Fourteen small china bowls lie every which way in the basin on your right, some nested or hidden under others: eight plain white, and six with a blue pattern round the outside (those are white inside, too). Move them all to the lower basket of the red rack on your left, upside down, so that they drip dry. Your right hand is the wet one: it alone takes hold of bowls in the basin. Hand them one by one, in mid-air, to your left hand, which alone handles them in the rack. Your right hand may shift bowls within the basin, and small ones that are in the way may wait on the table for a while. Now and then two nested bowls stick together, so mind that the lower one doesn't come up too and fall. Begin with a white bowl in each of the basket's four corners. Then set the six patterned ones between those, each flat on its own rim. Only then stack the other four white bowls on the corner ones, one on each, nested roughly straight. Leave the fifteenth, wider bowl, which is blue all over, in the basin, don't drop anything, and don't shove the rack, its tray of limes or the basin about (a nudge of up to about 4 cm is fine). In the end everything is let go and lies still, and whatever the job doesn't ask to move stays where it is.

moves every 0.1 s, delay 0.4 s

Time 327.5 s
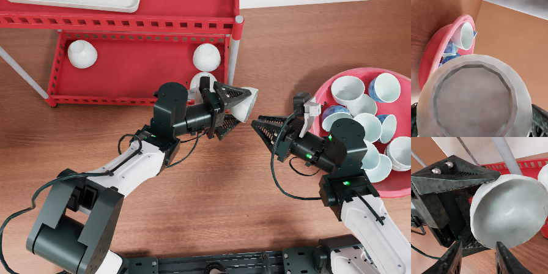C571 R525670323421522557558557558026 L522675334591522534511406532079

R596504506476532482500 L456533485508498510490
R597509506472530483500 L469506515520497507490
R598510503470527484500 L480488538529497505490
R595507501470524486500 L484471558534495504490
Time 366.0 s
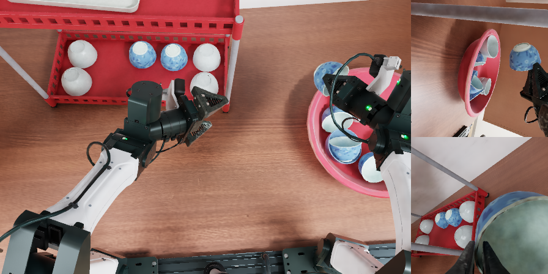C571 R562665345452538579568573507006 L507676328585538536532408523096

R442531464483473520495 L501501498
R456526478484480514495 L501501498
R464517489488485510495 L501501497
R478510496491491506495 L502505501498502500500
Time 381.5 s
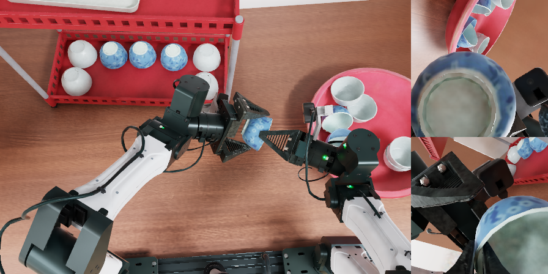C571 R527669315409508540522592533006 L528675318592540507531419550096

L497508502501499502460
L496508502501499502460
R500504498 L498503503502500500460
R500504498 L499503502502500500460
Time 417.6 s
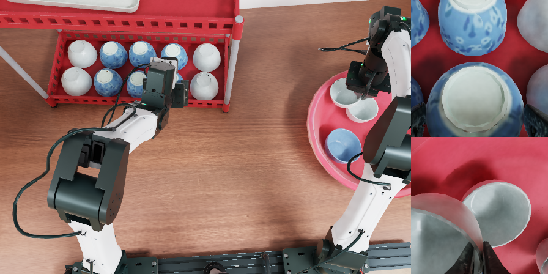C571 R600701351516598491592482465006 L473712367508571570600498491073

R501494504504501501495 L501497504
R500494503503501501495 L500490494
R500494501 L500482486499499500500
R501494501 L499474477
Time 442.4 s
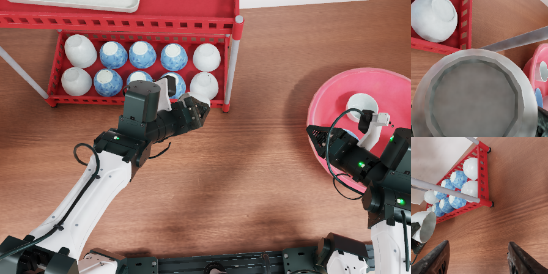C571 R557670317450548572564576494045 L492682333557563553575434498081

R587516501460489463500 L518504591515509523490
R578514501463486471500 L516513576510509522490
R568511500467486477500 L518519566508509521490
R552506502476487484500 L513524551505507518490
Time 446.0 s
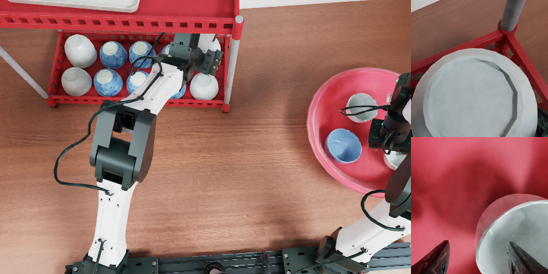C571 R617713318528595485589468467045 L498709392532570564589502454081

R498505494 L500502499
R498503495
R499501498
hold
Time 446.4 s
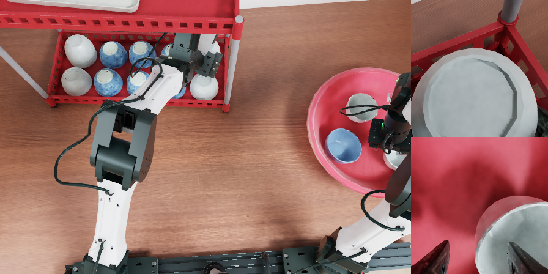C571 R618713318529595485589468468045 L498711391531571563589502454081

hold
R500500500500500500460 L499500500500500500514
R500500500500500500460 L500500500500500500512
R500500500500500500477 L500500500500500500510
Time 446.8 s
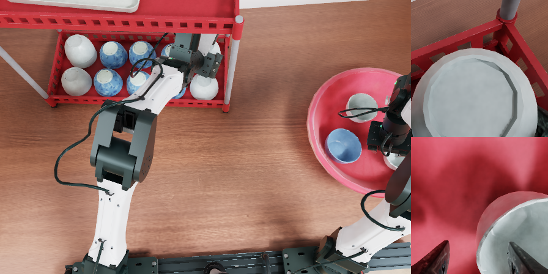C571 R617714317528595484589468468045 L498711390531571563589502454081

R500500500500500500495
hold
hold
R502478506503500499496 L497484496
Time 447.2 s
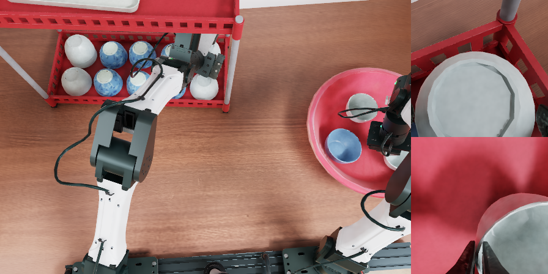C571 R617714317528595484589468468005 L498711390531571563589502454092

R505457511505500498496 L494467493501499499500
R504457510505500498496 L489461488
R505463510506500497496 L487453487504499498500
R501474503503500499496 L487452488506499497500
R501481502 L489460492505499497500
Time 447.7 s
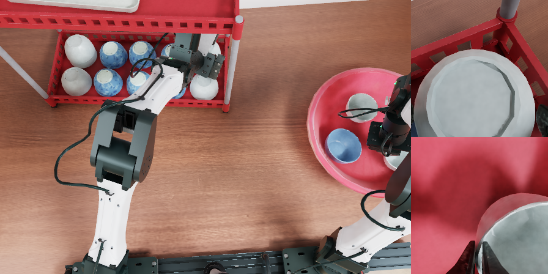C571 R617713316528594482589468469005 L498712390531572562589501454092

R503482506504500498496 L490472492504500498500
R504482508505500498496 L491479493503500498500
R504483508505500498496 L493481492
R504483508505500498496 L494477494503500498500
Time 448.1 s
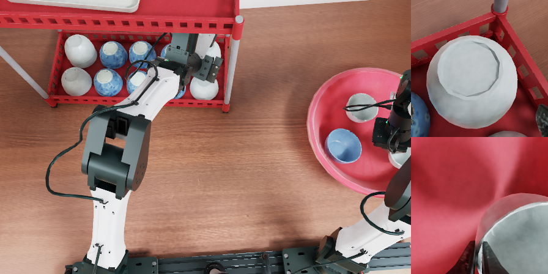C571 R617707316527594481590468469005 L496706385531573562589501454092

R504483507505500498496 L495474495504500498500
R503485506504500498496 L495473495504500498500
R502490504503500499496 L495475495504500499500
R501496502 L496475498504500498500
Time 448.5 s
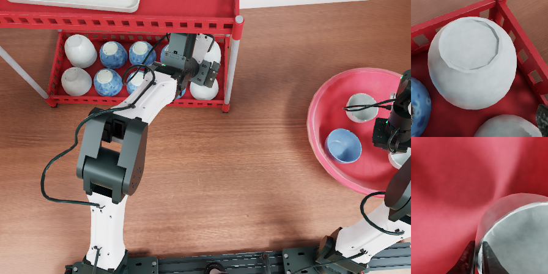C571 R617706316527594481590468469005 L495708381530574560589501454092

L497475500505500498500
L498474501505500498500
L498474502505500498500
L498474502505500498500
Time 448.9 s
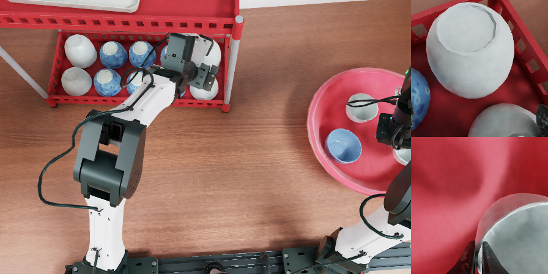C571 R618703317529595484589468468005 L494708379530575559589501454092

L498474502504500498500
L498477502504500498500
L498485502
L498496501
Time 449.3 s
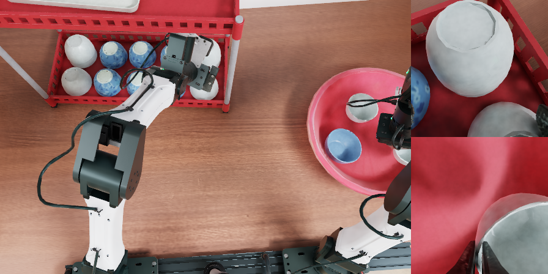C571 R618702317529595484589468468005 L494708378530574560589501454092

L498502500
L499503500
L500503499
L501503499
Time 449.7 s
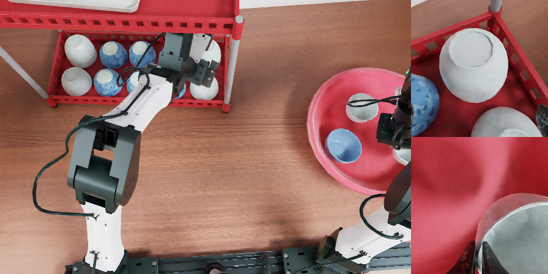C571 R618703317528595485589468468005 L494701379531571563589502454092

L500503499
L500503499
L500503500
L500503500
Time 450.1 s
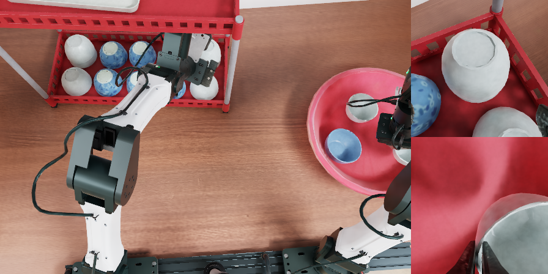C571 R617703317528595485589468468005 L493701379532571563589502454092

L500503500
L500503500
L500503500
L500503500
L500503500
L500503500
L500503500
L500503500
R467482501516503505496 L498490475494493480500
R435464502531505510496 L495477450489487459500
R412459502546506519496 L495458427483483443505
R405467507554505527496 L500435422481483433505
R407482501548501535496 L520427429482489437500
R408489498540496540496 L535432436481496444500
R410487499534489543496 L554443442478501455500
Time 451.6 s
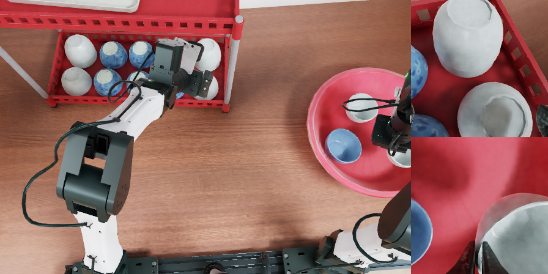C571 R607694316525597503590478462005 L491703368540569560590481461093

R410484498531484544496 L569448442475505462500
R409482495527477545496 L570459438466504467500
R408482491523471545496 L560470436456502471500
R409484487516465543496 L545472448458500477500
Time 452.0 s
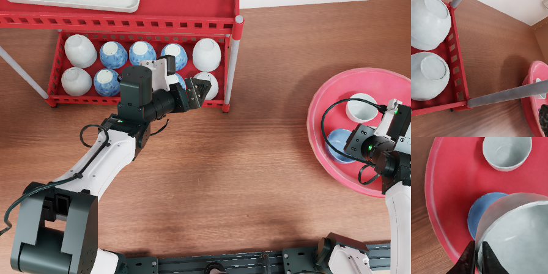C571 R583682317503581558589524462005 L494681348566544560567430478096

R410486482511461540496 L538465462466499480500
R424493481504464532496 L523470478478497486500
R438505482495468525496 L511478487486496490500
R460503490495478516496 L504485493492497494500
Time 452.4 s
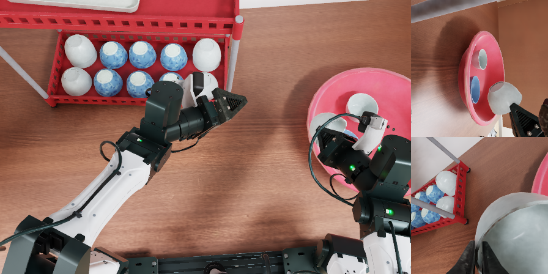C571 R558672319462544582577564501005 L515671328582540541543410503096

R474494497500485510496 L503488496496498496500
R485497497500491506496 L504488496498500497500
R490504496497494503496 L504487496500500497500
R492508495496495502496 L504487496501500497500
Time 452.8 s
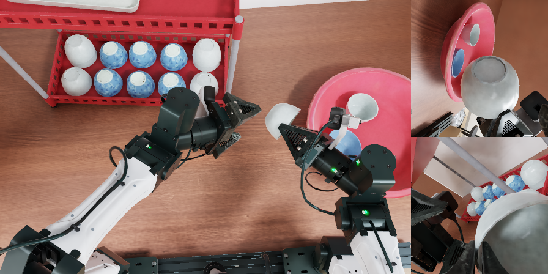C571 R537663317430514570552578536005 L522668320585541533533410527096

R493507496497496501496 L504486497501500497500
R493508496497496501496 L503488498502500497500
R493507496497496501496 L502491500
R495507497497497501496 L502494501
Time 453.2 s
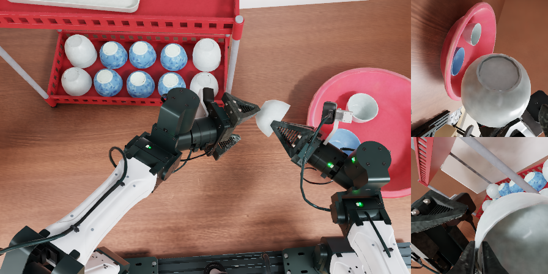C571 R533661318423508563542581542005 L522669320585542532532411532096

R497506498498498500496 L501496500
R499505499 L501497501
R499503499 L500497501
R500502499 L500498501
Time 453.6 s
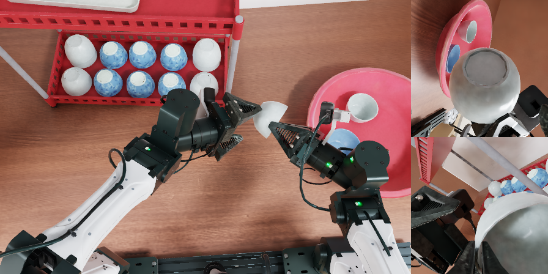C571 R531661317421508561540581542005 L522666319586540533530410531096

hold
hold
hold
hold
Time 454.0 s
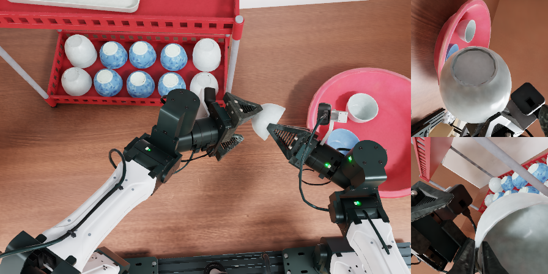C571 R531663317420509560540582541005 L522666319586539533529410531096

L508508505498501499500
L514516509497501499500
L517524509494501499500
L516531509492500502500
L514526509494499502500
L512520510496498502500
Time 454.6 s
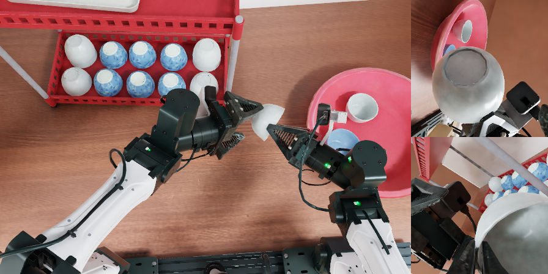C571 R531663317420509560540582541005 L524664320587536533527408529096

L509517510497497502500
L506517508497497503500
L505516507497498503500
L504510502497500501500
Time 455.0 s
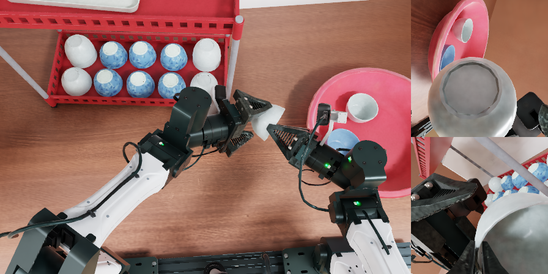C571 R531663317420509560540582541005 L529669322588536531527409531096

L503505498497502500500
L503505497497502500500
L503505498497502500500
L502506498497501500460
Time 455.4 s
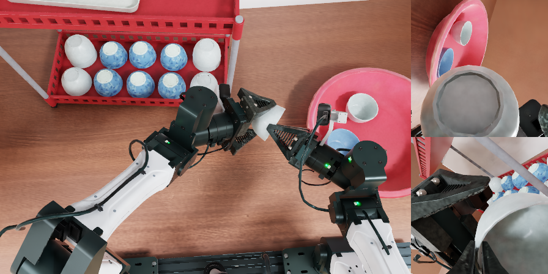C571 R531663317420509560540582541005 L531670323587536533527409531096

L502506498498501500460
R500502501 L503505498498502500460
R499503501 L502505498498502500460
R499503500 L502505499498501500460
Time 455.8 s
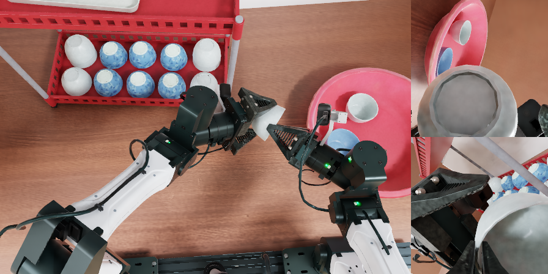C571 R531662317420508560540582542005 L531670323587537532526409532086

R499502500 L502504499498501500460
L502504498
L502503499
L502502499
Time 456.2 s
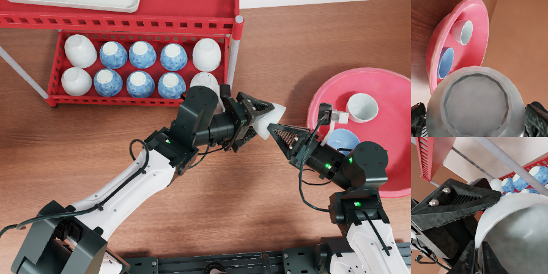C571 R531662317421508560540581543005 L531670323587537532527409532074

L502502499
L501501499
L501501499
L501501499
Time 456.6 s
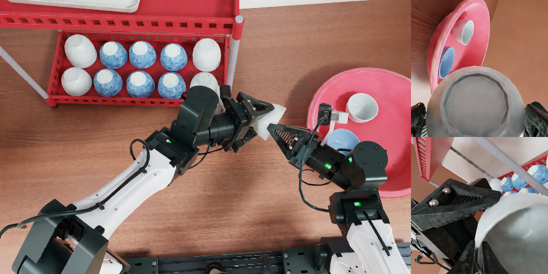C571 R531662317421508561540582541005 L531670323587537532527409533074

L501501499
L501501498
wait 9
R499499500500499501522
R499499500500499501522
R500500500500500500515
R504502503 L495501507501497501490
R505502504499503500500 L493501510501496501490
R505503504499503500500 L494501509501496501490
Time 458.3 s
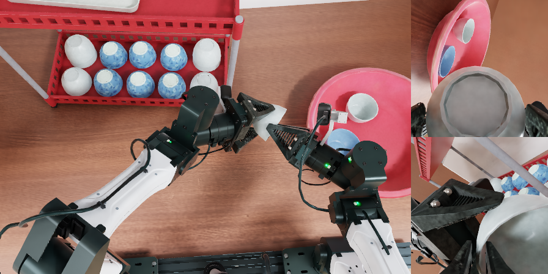C571 R530662316420508559539582542018 L532671322588537529527410533074

R523503501499507497500 L484491509505497502490
R540503497500511494500 L472480510509498502490
R564501506496519488500 L455455501516497507490
R579499516492524483500 L445426489524497509490
R585502525488525477521 L446404480531499509490
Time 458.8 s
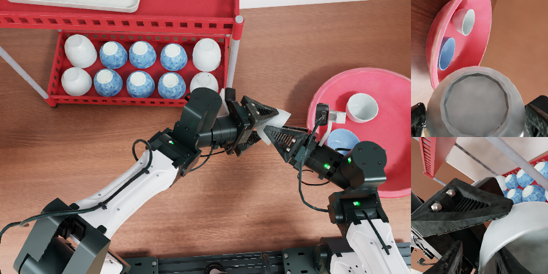C571 R530662316419507558538582543025 L533670320589536527527410533074

R587511529484523473521 L449400480535500510490
R586520531479519470510 L451415479532500513490
R588523530475516469500 L452429480528500516490
R589523529472511469500 L456457490529500519490
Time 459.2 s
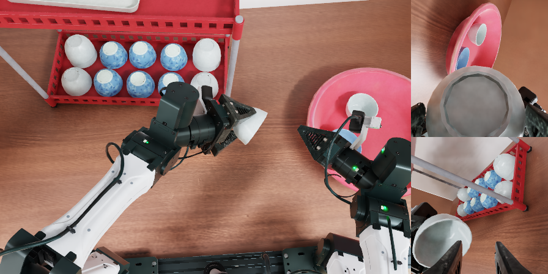C571 R553668318439529573552585510030 L518664319583545533536412530074

R590522527469508471500 L461478499532500521490
R589524525467503474500 L466531510532501527490
R589525523465501477500 L468573519531501532490
R577521518470498481500 L468599523527501537490
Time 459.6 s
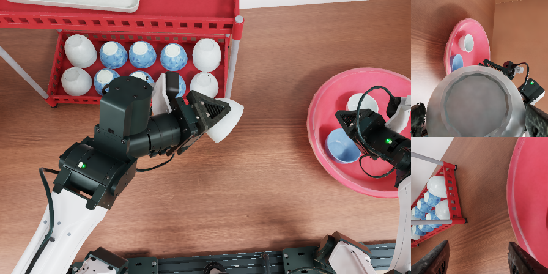C571 R578676327462564567565570470046 L502639312577546544548412507074

R566516515475496485500 L466601523525500540490
R541514509481495491500 L466591522525501541490
R523515508486496496500 L466591522522502543490
R511512503492497499500 L473584527516501540490
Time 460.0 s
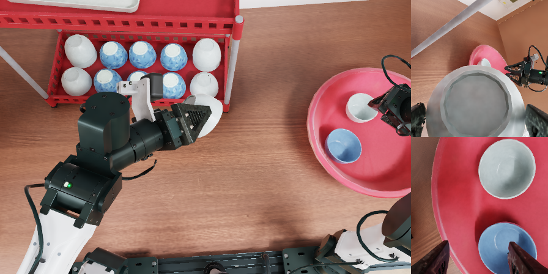C571 R603685336478591536574539445046 L493647316568544559566428478074

R507506502496498499500 L478574532512501537490
R505501501 L499545551509501526490
R505499501 L517525566506501518490
R504501501 L528511576505501512490
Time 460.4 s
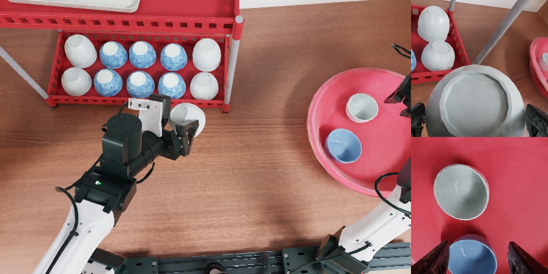C571 R615690339482597514578523441046 L485675326552548571585465461074

R504501501 L534500579506501508490
R503502500 L526501562504500506490
R502501500 L518505546502500506490
L510504529501498503490
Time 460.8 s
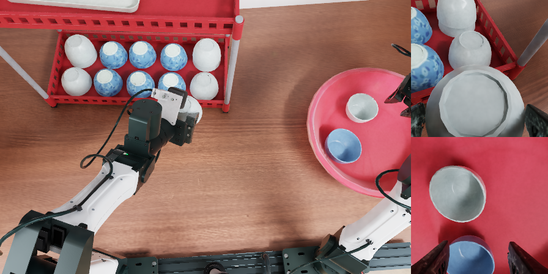C571 R615691339482598512578522441046 L485693339541556572590488458074

L508500521501498501490
L506498511
L504496506
L503497503
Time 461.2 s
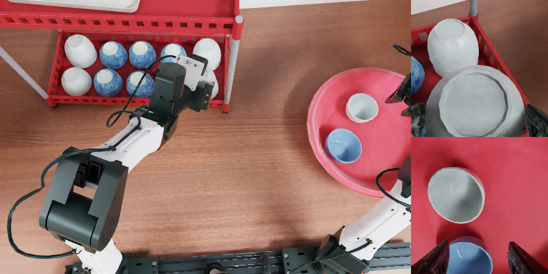C571 R616691340482598512579521442046 L495695362539556573589495455074

L502498502
L502498502
L502498501
L502498501
